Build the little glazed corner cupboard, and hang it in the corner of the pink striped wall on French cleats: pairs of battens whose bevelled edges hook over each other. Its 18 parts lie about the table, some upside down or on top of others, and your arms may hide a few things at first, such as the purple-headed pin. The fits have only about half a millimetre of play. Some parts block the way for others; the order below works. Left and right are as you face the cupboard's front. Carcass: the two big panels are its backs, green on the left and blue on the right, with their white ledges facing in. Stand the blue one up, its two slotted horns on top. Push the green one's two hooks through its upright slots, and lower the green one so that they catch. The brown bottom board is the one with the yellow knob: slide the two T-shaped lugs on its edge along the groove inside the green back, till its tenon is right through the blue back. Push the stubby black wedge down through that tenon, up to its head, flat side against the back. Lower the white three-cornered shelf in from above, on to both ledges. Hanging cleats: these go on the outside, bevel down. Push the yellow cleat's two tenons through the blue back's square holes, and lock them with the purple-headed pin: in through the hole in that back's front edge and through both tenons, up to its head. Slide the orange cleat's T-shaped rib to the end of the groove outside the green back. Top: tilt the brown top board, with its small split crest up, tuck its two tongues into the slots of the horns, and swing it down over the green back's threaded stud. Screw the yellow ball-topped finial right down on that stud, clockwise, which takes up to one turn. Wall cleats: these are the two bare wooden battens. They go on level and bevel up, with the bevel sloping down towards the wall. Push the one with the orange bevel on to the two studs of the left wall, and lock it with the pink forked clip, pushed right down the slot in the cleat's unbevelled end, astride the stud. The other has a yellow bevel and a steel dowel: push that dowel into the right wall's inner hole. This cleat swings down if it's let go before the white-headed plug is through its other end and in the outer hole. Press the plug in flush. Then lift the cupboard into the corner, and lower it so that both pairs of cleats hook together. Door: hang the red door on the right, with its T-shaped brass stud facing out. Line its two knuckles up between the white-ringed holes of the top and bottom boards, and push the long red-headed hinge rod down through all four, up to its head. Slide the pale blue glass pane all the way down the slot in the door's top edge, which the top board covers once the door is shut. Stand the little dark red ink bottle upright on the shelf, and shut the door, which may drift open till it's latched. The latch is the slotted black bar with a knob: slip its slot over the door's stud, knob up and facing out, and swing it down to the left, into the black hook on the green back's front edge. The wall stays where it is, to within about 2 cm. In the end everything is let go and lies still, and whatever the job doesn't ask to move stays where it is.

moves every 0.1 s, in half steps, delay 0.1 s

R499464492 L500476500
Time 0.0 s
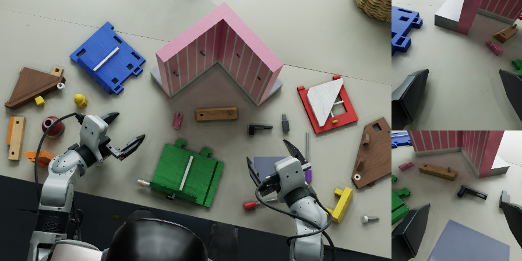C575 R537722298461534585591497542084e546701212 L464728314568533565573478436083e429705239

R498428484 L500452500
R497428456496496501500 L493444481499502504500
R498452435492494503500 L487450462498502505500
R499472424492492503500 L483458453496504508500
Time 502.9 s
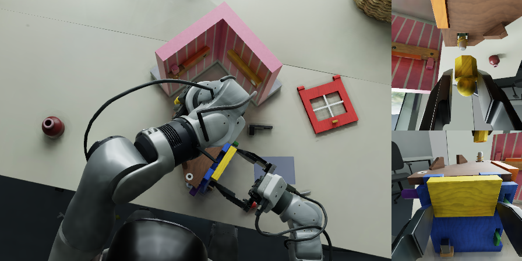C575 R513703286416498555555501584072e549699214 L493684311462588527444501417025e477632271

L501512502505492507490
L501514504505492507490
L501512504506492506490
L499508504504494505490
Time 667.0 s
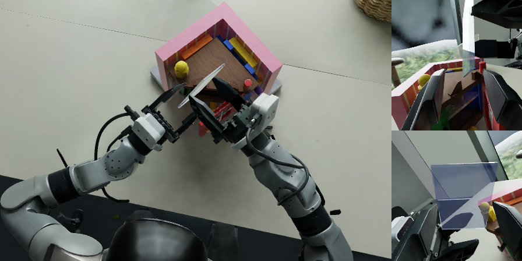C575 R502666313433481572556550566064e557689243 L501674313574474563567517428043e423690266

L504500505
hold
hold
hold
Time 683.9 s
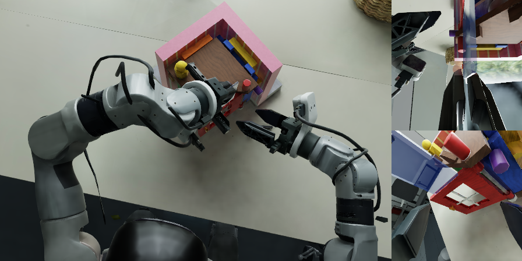C575 R524695309419526553553571546082e563679242 L516672314555569546437498578004e450647286

L502496499
L501496497
hold
hold
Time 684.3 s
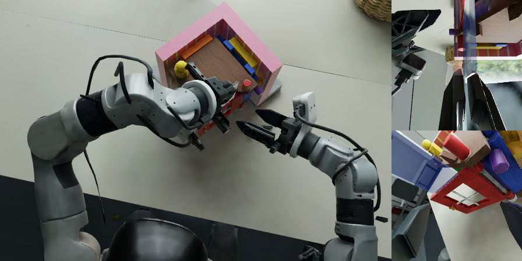C575 R524695309419526553553571546082e563679242 L516671314556569546437498578004e450647286

hold
hold
L501500502499504503496
L503498501498506505496
L501500504498506505496
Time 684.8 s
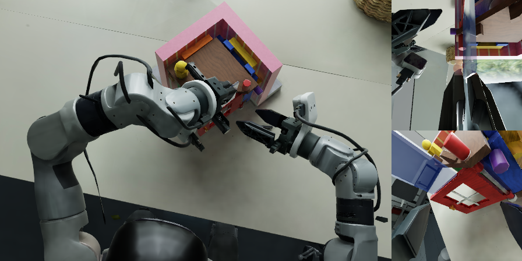C575 R524695309419526553553571546082e563679242 L516671314556570544439499579004e450646286

L500504506498502507496
L498508505
L499508503
L497512503
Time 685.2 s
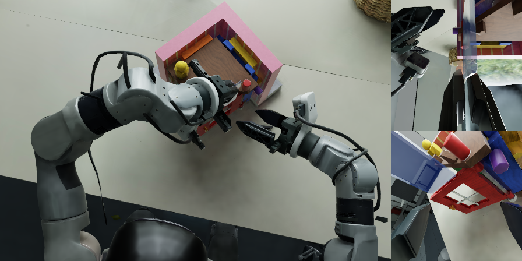C575 R524695309419526553553571546082e563679242 L517671314556571543440499580004e452645285

L497512503
L497512503
L497510503
L497508503
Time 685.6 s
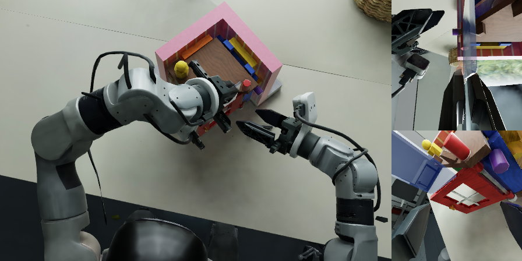C575 R524695309419526553553571546082e563679242 L517671314556571543440499580004e452645286

L497508503
L497508503
L497508503
L497506503
L499506503
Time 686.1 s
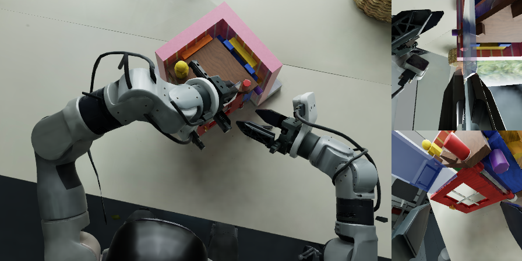C575 R524695309419526553553571546082e563679242 L517671314555571543440499580004e452645286

L498506501
L498506501
L500506500
L500504500
L500504500
L499504498
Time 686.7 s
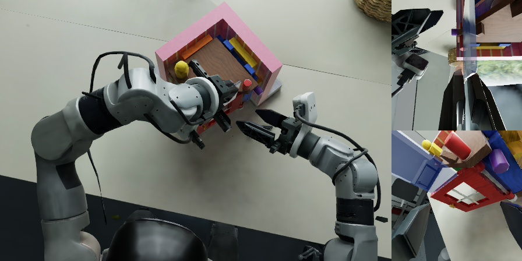C575 R524695309419526553553571546082e563679242 L517671314556571543440499580004e452645286

L499504498
L499504498
L499504498
L499500498
L499498498
L499494498
L499492498
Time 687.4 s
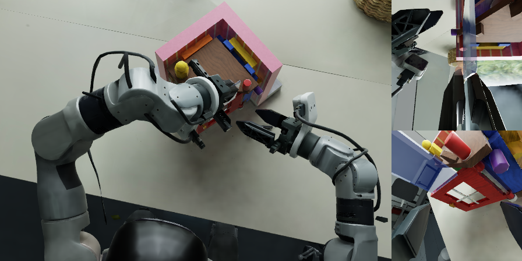C575 R524695309419526553553571546082e563679242 L516671315555572543440498580004e452645286

L499492498
L501492497
L501492497
L501492497
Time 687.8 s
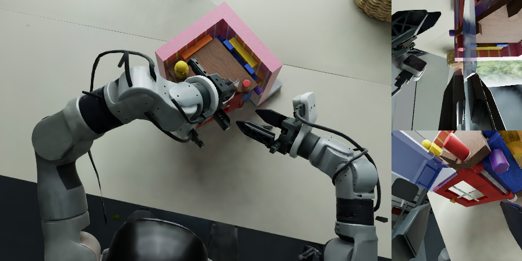C575 R524695309419526553553571546082e563679242 L516671315554572543439498579004e452645285

L503492497
L504492499
L504492499
L502492499
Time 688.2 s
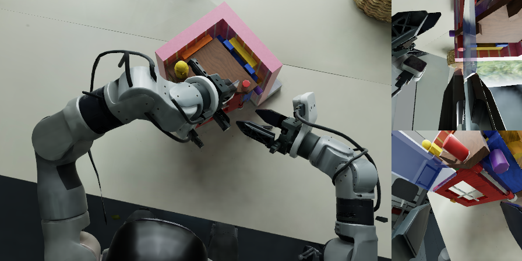C575 R524695309419526553553571546082e563679242 L516671315554572543440497580004e452645285

L502494499
L502494499
L502494499
L502496499
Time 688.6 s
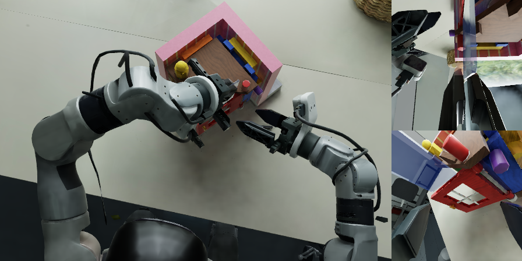C575 R524695309419526553553571546082e563679242 L516671315554572543440497580004e452645285

hold
hold
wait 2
L497500499499502498496
L496502499501504497496
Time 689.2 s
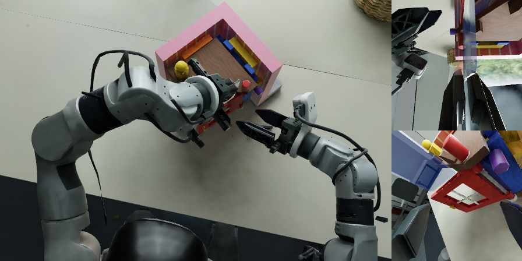C575 R524695309419526553553571546082e563679242 L516670315555572544440498580004e452645285

L494504500501504496496
L496506499501506497496
L496504501
hold
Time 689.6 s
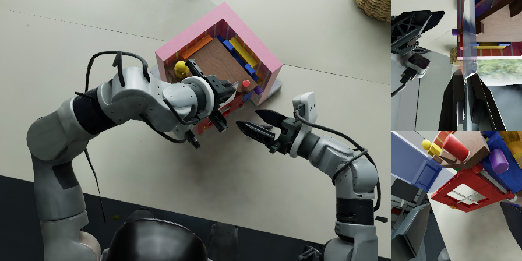C575 R524695309419526553553571546082e563679242 L516671314558570541442500581004e450645285

L497504503
L497504503
L497504503
L499502503
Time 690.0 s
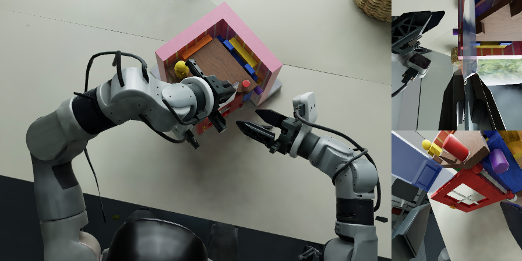C575 R524695309419526553553571546082e563679242 L516671314558570541443499582004e450646286

hold
hold
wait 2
L499502503
L499502504
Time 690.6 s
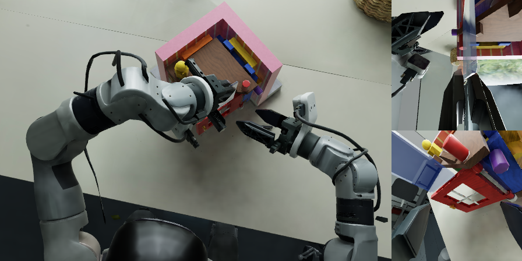C575 R524695309419526553553571546082e563679242 L515671314558570541442499582004e450646286

hold
hold
hold
hold
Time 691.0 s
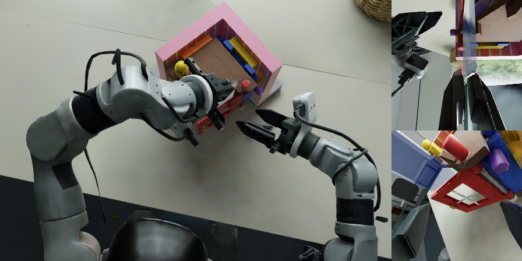C575 R524695309419526553553571546082e563679242 L515671315558570541442499582004e450646286

L499502498
L499504498
L499504498
L500504500
hold
L498502501
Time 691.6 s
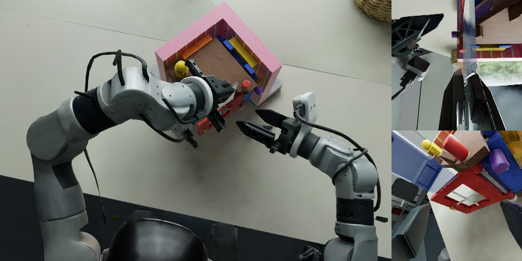C575 R524695309419526553553571546082e563679242 L515672314558571541443500582004e450646286

hold
hold
hold
hold
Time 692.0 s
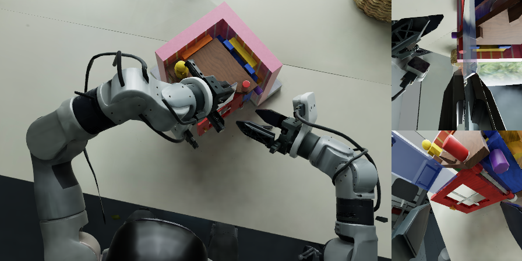C575 R524695309419526553553571546082e563679242 L515672314558571541443499582004e450647286

L501500504
L501500504
L502500506
L504500505
L501500502502500499496
L498500501503500497496
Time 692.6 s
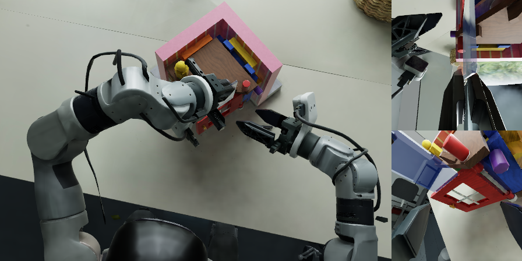C575 R524695309419526553553571546082e563679242 L515672315558570541442500582004e449647286

L497500497504500494496
L499500496506500494496
L499500498505500496496
L499500498505500496496
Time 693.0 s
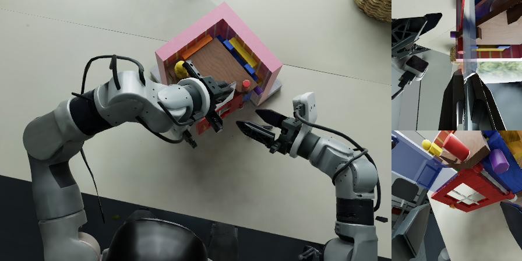C575 R524695309419526553553571546082e563679242 L515673315560568542442500582004e448648286

L500502500
hold
hold
hold
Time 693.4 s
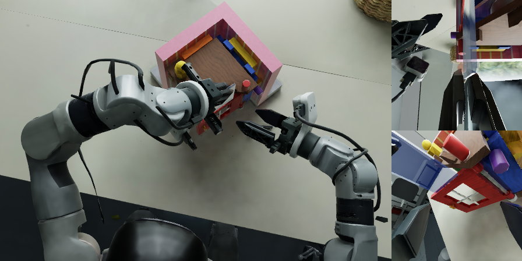C575 R524695309419526553553571546082e563679242 L515674314561567543443499582004e447649286

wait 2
L501510502
L501518502
L500524500
L500524500
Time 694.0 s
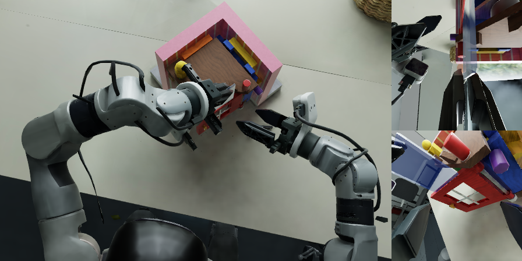C575 R524695309419526553553571546082e563679242 L515676315561566543442500582004e446651287

L500524500
L503522501
L501518502
L500518500
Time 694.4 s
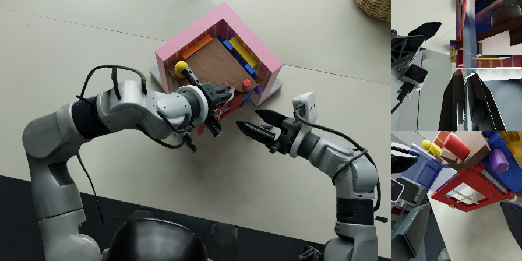C575 R524695309419526553553571546082e563679242 L515679315561566544442499582004e445653287

L500522500
L500524500501498502496
L502516499
L502508499
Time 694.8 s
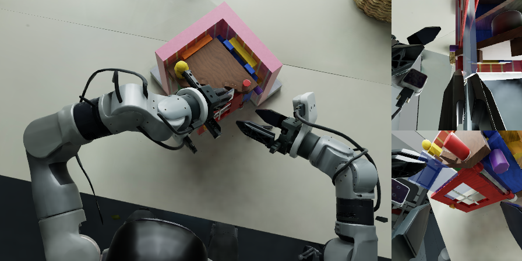C575 R524695309419526553553571546082e563679242 L515682315561566544442499581004e445655287

L502506499
L500506500
L500506500
L500504500
hold
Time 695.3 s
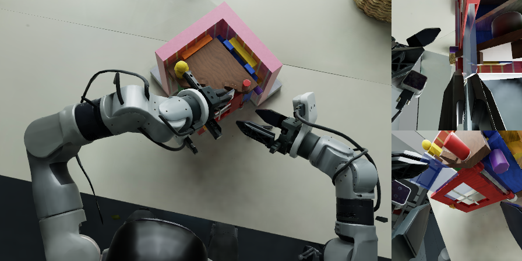C575 R524695309419526553553571546082e563679242 L515682315561566544442499581004e445655287

hold
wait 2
L500508500
L500514500
L501518502
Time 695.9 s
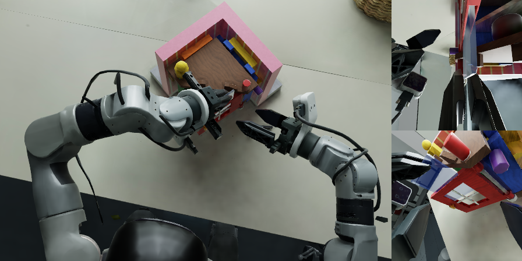C575 R524695309419526553553571546082e563679242 L515683315560566544442499581004e445656287

L501520502
L500512500
L502510499
L500512500
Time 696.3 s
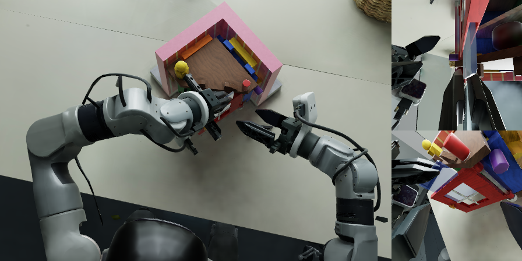C575 R524695309419526553553571546082e563679242 L515686315560566544442499581004e445658288

L500512500
L500512500499502498496
L502514499
L502512499
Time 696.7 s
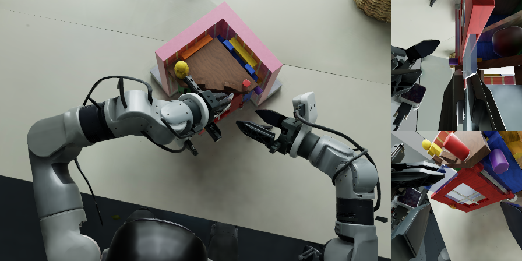C575 R524695309419526553553571546082e563679242 L515689315561566544442500581004e445659288

L500506500
L500500500
hold
hold
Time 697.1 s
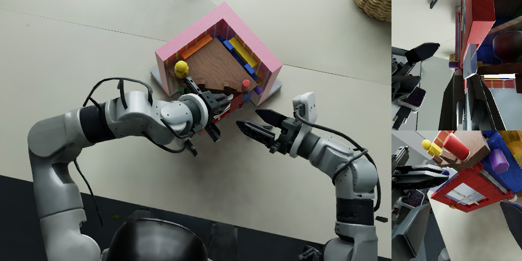C575 R524695309419526553553571546082e563679242 L515690315561566544442500581004e444660288

L500498500502500499516
L500498500502500499516
L500498500500500500513
hold
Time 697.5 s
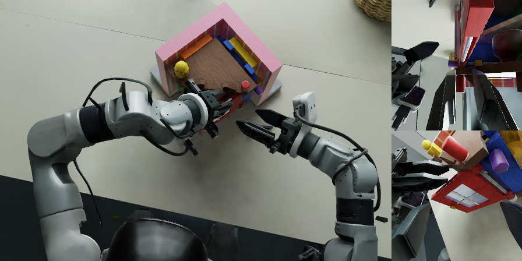C575 R524695309419526553553571546082e563679242 L515690315561566544442500581018e444660288

hold
hold
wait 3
L488488491
L477476483
